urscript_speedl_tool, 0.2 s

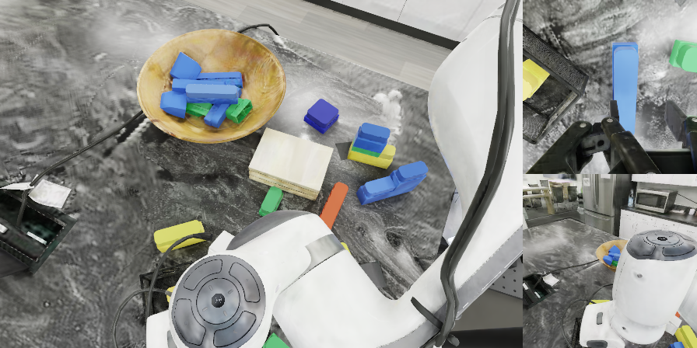R -47 604 3, -5 100 -7, 85 1 -53, 49. Camera 697, 1 89 45, 100 -1 0

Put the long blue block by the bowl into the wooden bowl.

speedl(in_tool([-0.064, 0.000, 0.073, 0.00, 0.22, -0.09]), a=5)
rq_move(77)
